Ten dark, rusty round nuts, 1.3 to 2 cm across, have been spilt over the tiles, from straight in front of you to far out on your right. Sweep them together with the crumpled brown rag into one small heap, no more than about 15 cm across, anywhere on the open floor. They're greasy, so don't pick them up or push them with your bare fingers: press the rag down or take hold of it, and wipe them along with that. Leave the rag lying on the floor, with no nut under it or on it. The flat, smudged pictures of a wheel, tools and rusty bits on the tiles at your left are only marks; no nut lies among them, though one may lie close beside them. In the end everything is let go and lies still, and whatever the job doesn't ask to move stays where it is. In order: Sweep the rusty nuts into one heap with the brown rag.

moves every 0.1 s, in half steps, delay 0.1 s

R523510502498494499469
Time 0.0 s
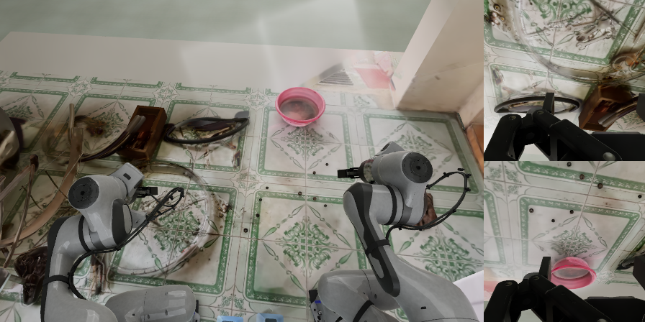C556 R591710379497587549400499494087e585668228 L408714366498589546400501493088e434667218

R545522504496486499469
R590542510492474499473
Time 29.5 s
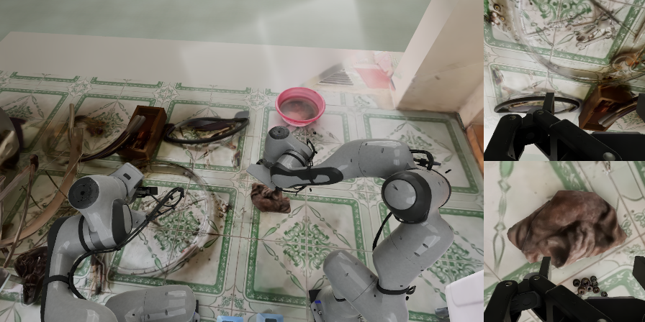C556 R524769406495600500423496564088e605656329 L408714366498589546400501493088e434667218

R534382436500496489500
R531406439498496493500
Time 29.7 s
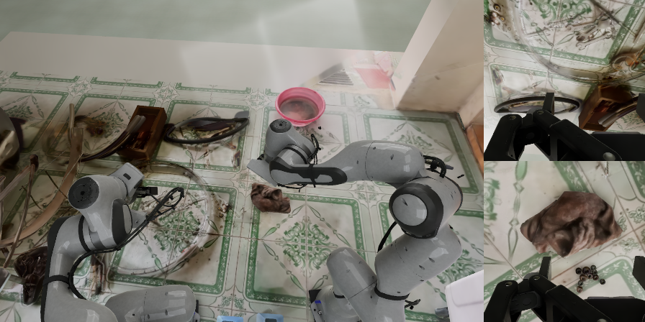C556 R526758402498600501423498564088e605652321 L408714366498589546400501493088e434667218

R526424441
R517450447496496501500e541500458
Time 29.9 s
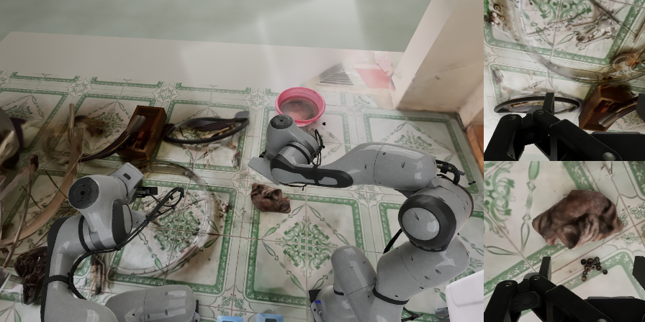C556 R528748399502600503423500563088e608650314 L408714366498589546400501493088e434667218

R509468452494496504500e540506472
R504490461494498504500
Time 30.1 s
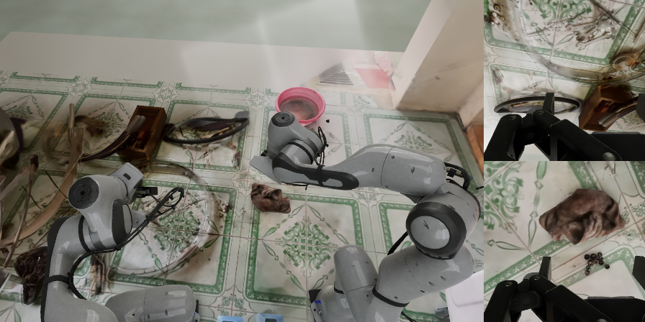C556 R529745397501600503423499563088e609649312 L408714366498589546400501493088e434667218

R501504468492498504500
R500514472492498504500
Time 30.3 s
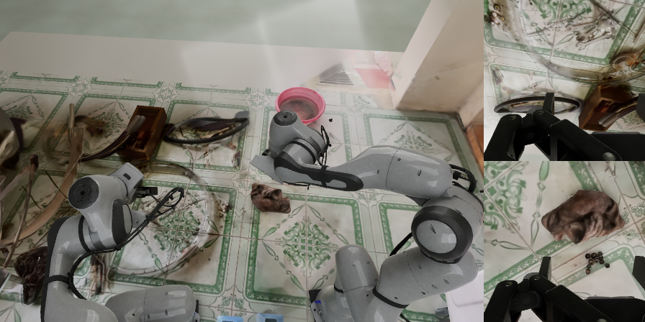C556 R530744397501600503423499563088e610650311 L408714366498589546400501493088e434667218

R496516475493498502500
R496516477495496502500
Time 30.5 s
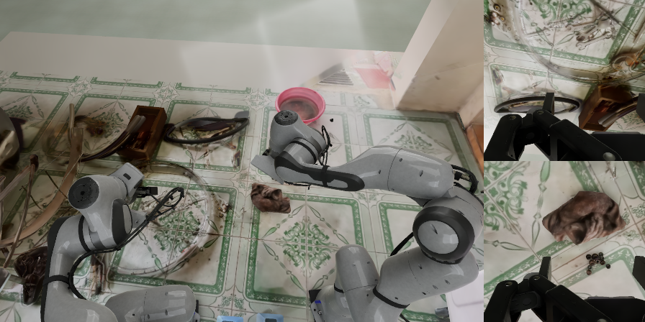C556 R530744396501600502423499564088e611650311 L408714366498589546400501493088e434667218

R496516477495496502500
R496514482
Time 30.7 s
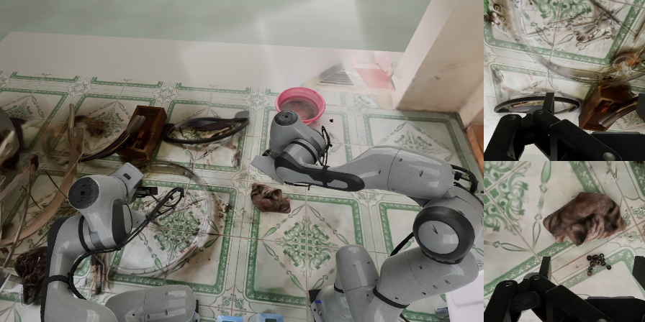C556 R530744395501600501422500563088e611650311 L408714366498589546400501493088e434667218

R498510489
R498504495
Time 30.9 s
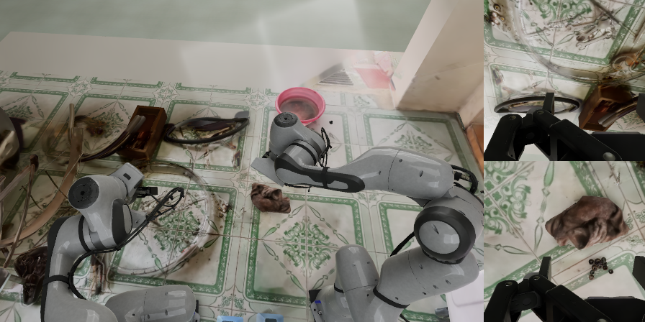C556 R529746393500600500422500562088e612650311 L408714366498589546400501493088e434667218

hold
hold
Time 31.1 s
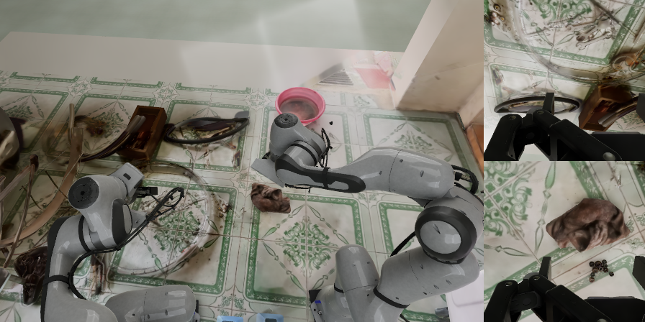C556 R529746393500600499422500562088e612650311 L408714366498589546400501493088e434667218

hold
R501500504
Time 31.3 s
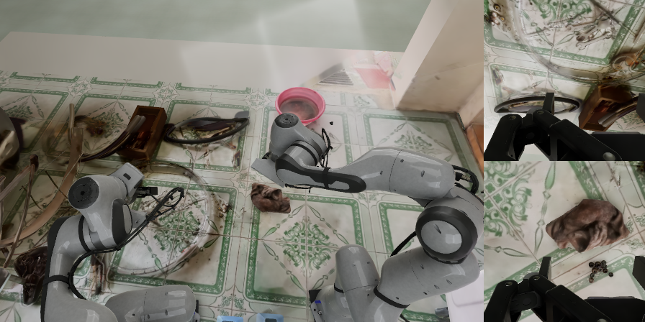C556 R529745393500600499422500562088e612650311 L408714366498589546400501493088e434667218

R501502504
R501502504
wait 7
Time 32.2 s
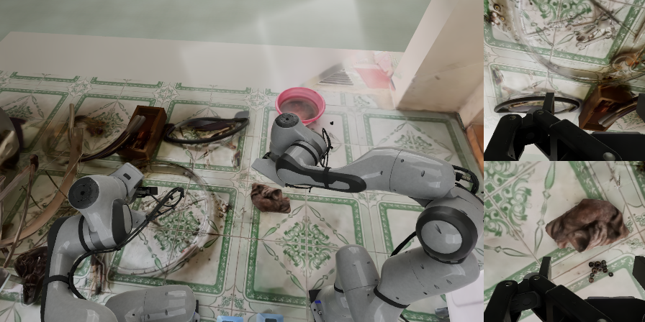C556 R529746393499600500422500562088e613650311 L408714366498589546400501493088e434667218

hold
hold
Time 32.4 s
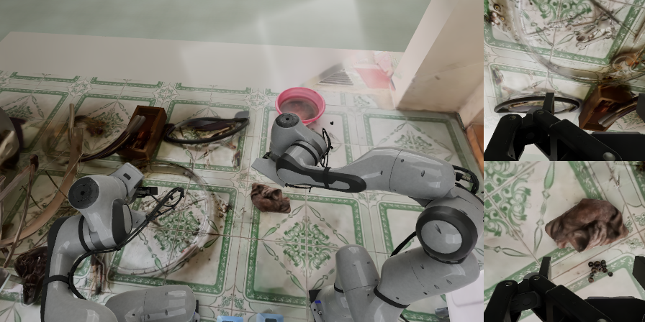C556 R529746393499600500422500562088e612650311 L408714366498589546400501493088e434667218

hold
hold
hold
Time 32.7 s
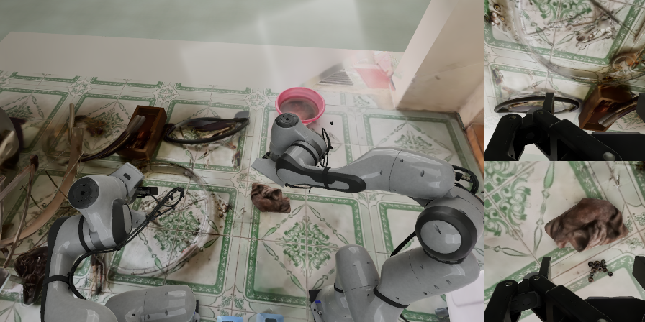C556 R529746393500600500422500562088e612650311 L408714366498589546400501493088e434667218

hold
hold
